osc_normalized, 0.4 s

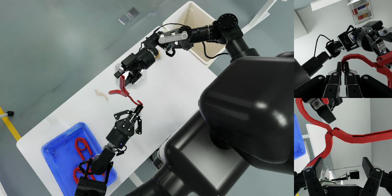R 365 84 461, -4 100 1, 16 -1 99, 81. L 243 90 426, 22 -97 7, 90 23 36, 7. Camera 112 169 1121, 19 -18 -96, -67 -74 0

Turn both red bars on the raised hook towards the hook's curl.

[0.041, 0.137, 0.086, 0.127, -0.432, -0.060, -1.00, 0.000, 0.000, 0.000, 0.000, 0.000, 0.000, 1.00]
